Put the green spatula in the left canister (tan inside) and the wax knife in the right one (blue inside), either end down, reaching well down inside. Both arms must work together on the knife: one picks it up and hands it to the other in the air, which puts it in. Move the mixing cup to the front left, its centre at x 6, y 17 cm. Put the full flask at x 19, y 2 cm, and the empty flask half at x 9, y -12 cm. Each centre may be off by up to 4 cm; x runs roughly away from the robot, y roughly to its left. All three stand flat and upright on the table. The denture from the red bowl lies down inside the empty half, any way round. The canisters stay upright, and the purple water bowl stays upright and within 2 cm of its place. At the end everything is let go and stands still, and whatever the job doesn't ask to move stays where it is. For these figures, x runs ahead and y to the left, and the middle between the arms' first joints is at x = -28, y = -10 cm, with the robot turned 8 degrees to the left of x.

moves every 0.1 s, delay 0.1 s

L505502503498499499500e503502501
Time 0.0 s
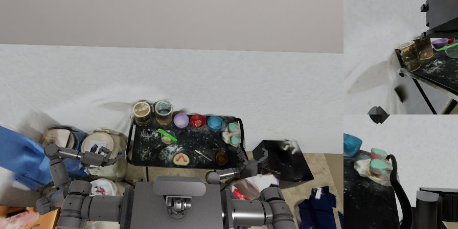C559 R622795358507532594406470517124e597796267 L406795366504539592600500495129e369782294

L520507509494495495500e512507503
L540511516489492491500e525514506
L558510520485491488500e534516510
L572504520484491486500e540516512
L578497517484493485500e542513513
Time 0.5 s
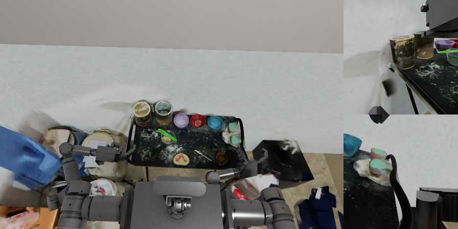C559 R622795358507533594406470517124e597796267 L431801373500561579598483513128e380786297

L576490512485496486500e539509514
L562486507488498489500e532505512
L537488504494499494500e519502507
L514494501e507500503
L502498500
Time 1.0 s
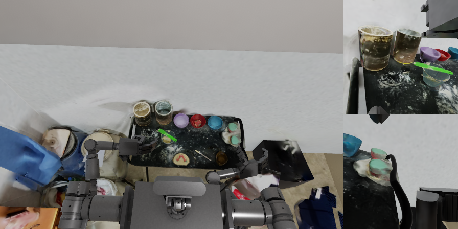C559 R622795358507533594406470517124e597796267 L458796376508575566593471522128e395790301

hold
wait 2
L502502502498498500500e503501500
L509509510492493499500e513503500
L518516519484486497500e526504500
L527521524478481496500e537505499
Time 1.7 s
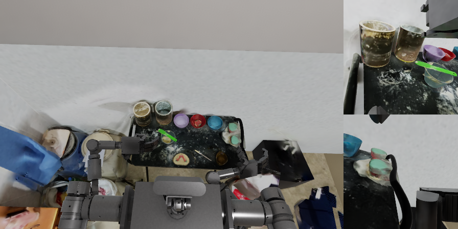C559 R622795358507533594406470517124e597796267 L462800380501583556590474536128e402790301

L535523526475477495500e545503499
L540522526472475493500e551500498
L543517524472475491500e553495499
L544511520475477490500e551492498
L542505517478479490500e546489498
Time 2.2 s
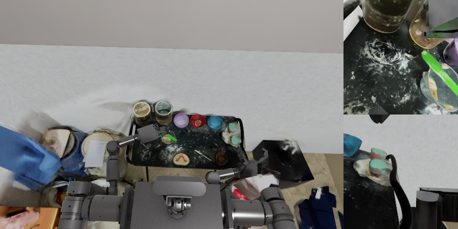C559 R622795358507533594406470517124e597796267 L483811392499600505561496579128e426790299

L536500513482482491500e539488498
L527496509488487493500e529490498
L516497506493492496500e517493499
L505499503498497499500e506497500
hold
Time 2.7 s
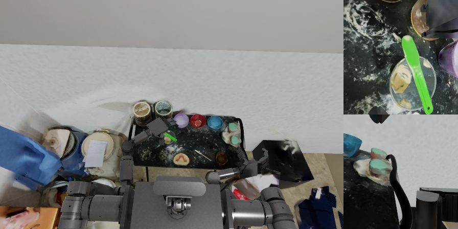C559 R622795358507533594406470517124e597796267 L496810396511598485543509590128e440785298

hold
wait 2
L499506498500500500487
L498512497500500500486
L498513497
L499507498
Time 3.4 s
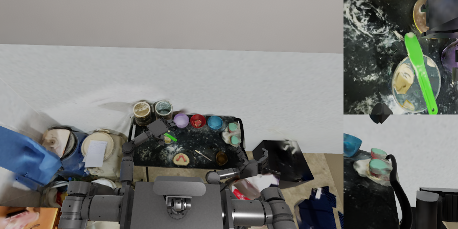C559 R622795358507533594406470517124e597796267 L496813395511598485544509590113e440786297

L500508499
L500511500
L500511500
L500505500
L500504500
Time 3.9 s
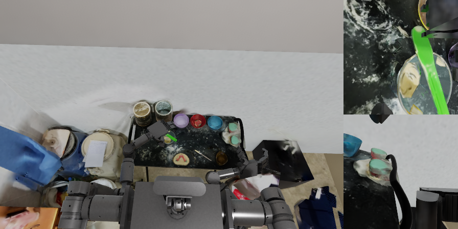C559 R622795358507533594406470517124e597796267 L496818394511598484544509589113e440786296

L499506500
L500504500500501500482
L500502500500501500481
L500501500500500500492
L500500500500500500488
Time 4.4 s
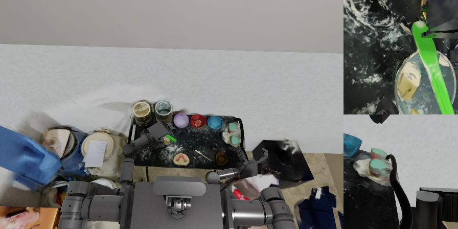C559 R622795358507533594406470517124e597796267 L496821394510598484544510589084e439786296

hold
hold
L500499500
hold
L500497500
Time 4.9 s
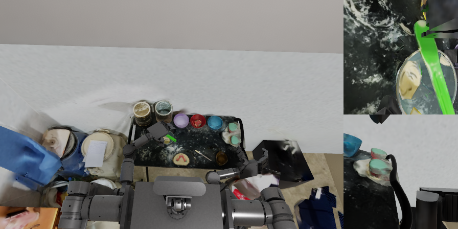C559 R622795358507533594406470517124e597796267 L496821394511598484544510589083e439786296

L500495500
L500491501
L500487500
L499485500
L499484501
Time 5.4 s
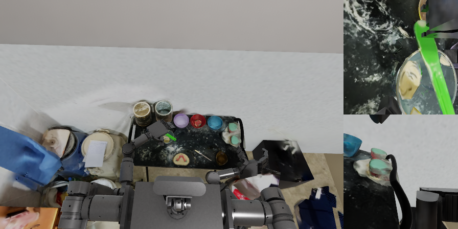C559 R622795358507533594406470517124e597796267 L495816394511598484544510589081e439786297

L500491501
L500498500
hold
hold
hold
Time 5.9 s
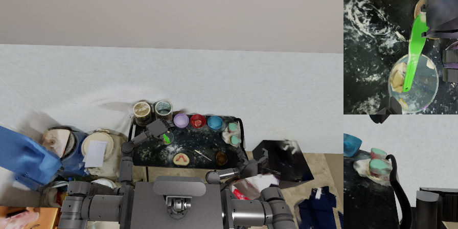C559 R622795358507533594406470517124e597796267 L495812395511598485544509589081e440786296

L500500500502494503508
L499499499504488506508
L500498498505487507516
L499500498505487508513
L499503498504486507517
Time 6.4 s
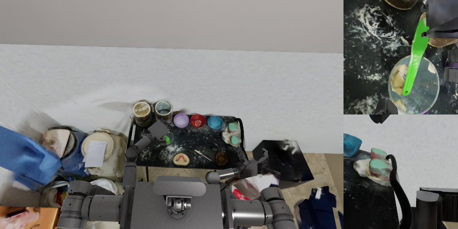C559 R622795358507533594406470517124e597796267 L495812394502600493526506596098e446785286

L500507498504486506514
L500507499503492504507
L501506498
L500505500
L500505500
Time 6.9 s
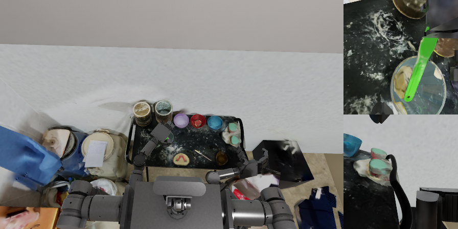C559 R622795358507533594406470517124e597796267 L495815394497600498513503599110e449784279

L500504500
L499504500
L499503500
L500503500
L500503500
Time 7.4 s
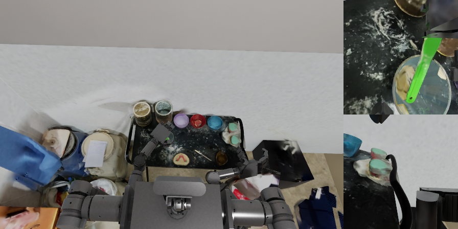C559 R622795358507533594406470517124e597796267 L495817394497600498513503599110e447785279

hold
L500502500
L500502500
L500502500
L500502500
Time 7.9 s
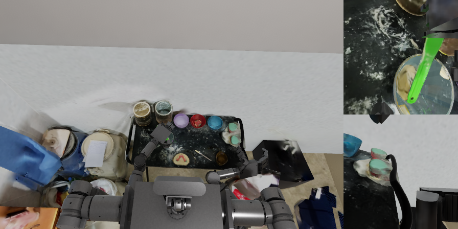C559 R622795358507533594406470517124e597796267 L495818394497600498513503599110e446785279

L500502500
L500502500
L500503500
L500502500
L500501500500499500485
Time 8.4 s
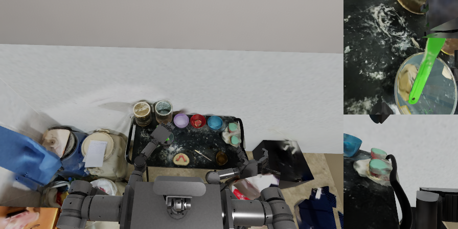C559 R622795358507533594406470517124e597796267 L495819393497600498513503599110e445786279

L500501500500499500485
L500501500500500500490
L500501500500500500486
L499500500500500500496
L500500500500500500493
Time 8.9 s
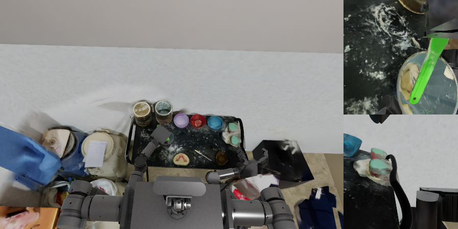C559 R622795358507533594406470517124e597796267 L495820393497600498512503599078e445786279

L500500500500500500505
L500499500500500500506
L500499500500500500506
L500500500500500500506
L500500501500500500506
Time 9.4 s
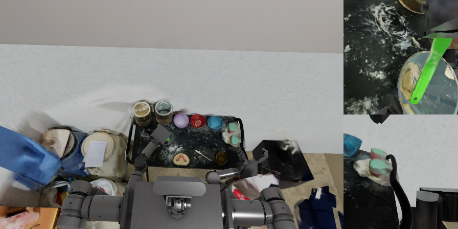C559 R622795358507533594406470517124e597796267 L495820394496600498513503599078e445786279

L500500501500500500506
L500500500500500500506
L500500500500500500506
L500500500500500500506
L500498500500500500506
L500496500500500500506
L500493499500500500506
L500489500500500500506
L500486500500500500506
L500484500500500500506
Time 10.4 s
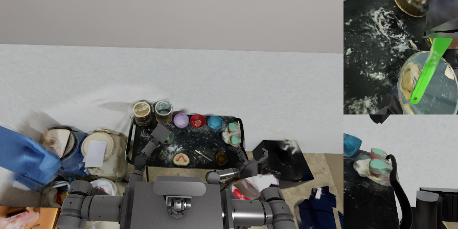C559 R622795358507533594406470517124e597796267 L495815394496600498513503599078e448784279

L500491500500500501506
L500498500500500501506
L500500500500500500506
L500500500500500500506
L500500500500500500506
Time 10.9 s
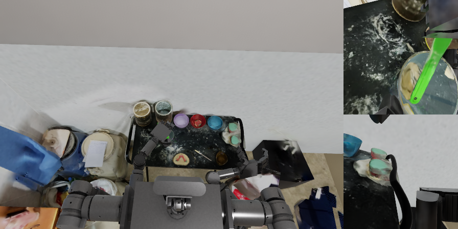C559 R622795358507533594406470517124e597796267 L495813394496600498513503599078e450783278

L498500500500500500506e497502499
L492502499501500500506e490506498
L485505497502501500506e481512496
L479506496503501500506e471516496
L475506494504502501506e461519495
L471505492503504501506e452519496
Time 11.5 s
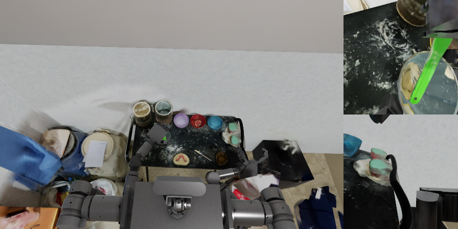C559 R622795358507533594406470517124e597796267 L486815392496600502515498599078e438788277

L470503490503505501506e446517497
L469503486503506501506e440513496
L470502483502507501506e436508497
L472501481501508501506e435502499
L474499479500509501506e435496500
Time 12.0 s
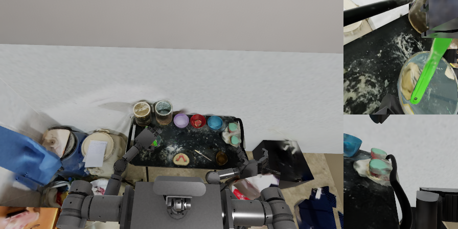C559 R622795358507533594406470517124e597796267 L471816386496600506525495597078e410794277

L477499477499510500506e438490501
L479499476497510501506e443485502
L481499476496508501506e449482503
L484499479497507501506e457482503
L487500481495506500506e466483503
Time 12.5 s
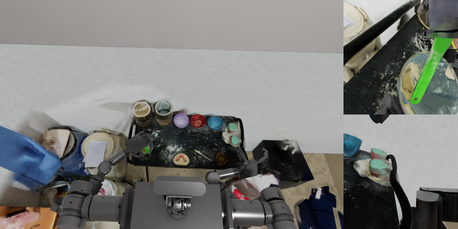C559 R622795358507533594406470517124e597796267 L459815373496600502542499591078e380788279

L490499487496504501506e476486503
L494499493499503501506e486492502
L497500497500501500506e495497500
L500500499499500499506
L501500500500500500506
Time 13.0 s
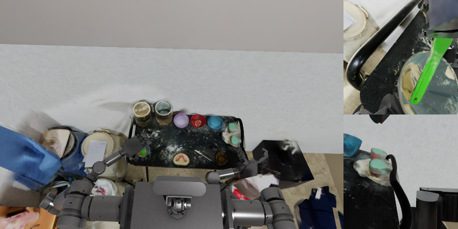C559 R622795358507533594406470517124e597796267 L456814369496600499545503589077e371783280

L500500500500500500506
L500500500500500500506
L500506500500500500506
L500512500500500500506
L501510500499500500506
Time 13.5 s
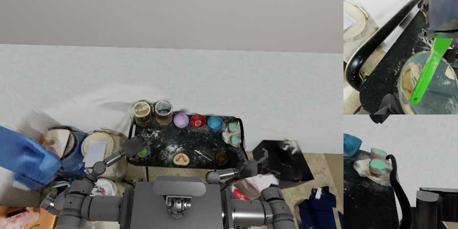C559 R622795358507533594406470517124e597796267 L456817369495600500546502589077e372784279

L500508500500500500506
L500509500500500500506
L501506499499500499511
L500503499500500499511
L500502500500500500530
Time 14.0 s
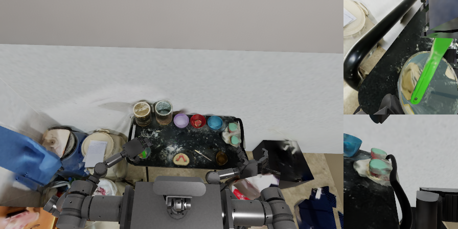C559 R622795358507533594406470517124e597796267 L456820369495600500546502589078e375786277

L501501500500500500525
L500500500500500500521
L500499500500500500515
L500495500500500500509
L500491500
